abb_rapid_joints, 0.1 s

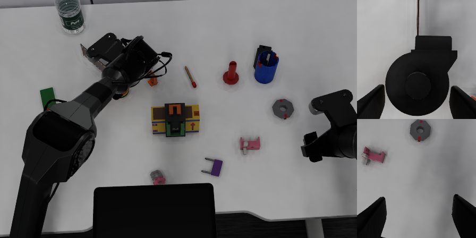R joints -3 59 -42 8 53 -23, 231 -293 177, 46 12 -88, 26 -97 0, 65. L joints -32 130 -103 24 62 -85, 451 118 59, 29 25 -92, 67 -74 1, 63. Camera -193 17 1144, 45 -2 -89, -5 -100 0
T_ROB_R: MoveAbsJ [-3.0,59.2,-41.7,7.8,52.9,-23.3], vmax, fine, tool0;
T_ROB_R: g_MoveTo 65.3;
T_ROB_L: MoveAbsJ [-32.1,130.3,-103.1,24.1,62.0,-85.4], vmax, fine, tool0;
T_ROB_L: g_MoveTo 62.5;

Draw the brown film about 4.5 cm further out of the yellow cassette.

T_ROB_R: g_MoveTo 65.5;
T_ROB_L: MoveAbsJ [-31.6,131.6,-102.3,24.6,60.0,-86.0], vmax, fine, tool0;
T_ROB_L: g_MoveTo 61.5;
